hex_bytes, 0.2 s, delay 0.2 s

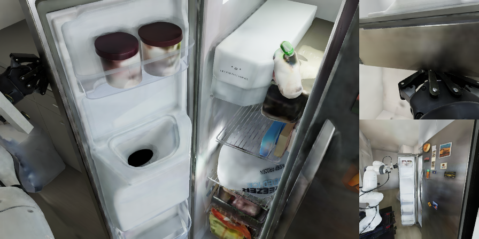R -313 404 659, 68 -24 69, 17 97 17, 0. Camera 905, 0 68 73, 100 0 0

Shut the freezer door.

9797F97D07E986C7F8FFF
